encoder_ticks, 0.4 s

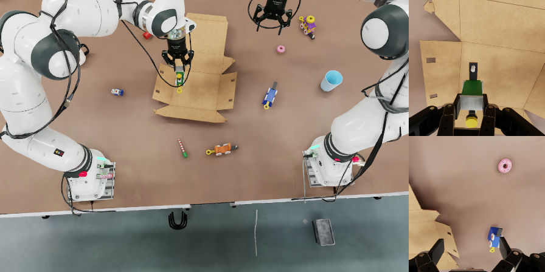R joints 8 16 14 -106 9 106 34, 490 -287 219, -33 9 -94, -28 -96 0, 88. L joints -29 27 -16 -107 -3 120 -38, 397 105 127, -27 2 -96, -8 -100 0, 37. Camera -255 16 1139, 31 0 -95, -6 -100 -1
2134,2233,2202,839,2153,3249,2440,88,1720,2351,1860,833,2010,3408,1615,37

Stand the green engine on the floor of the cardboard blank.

2134,2233,2203,839,2153,3250,2441,89,1670,2410,1847,894,2055,3403,1623,0
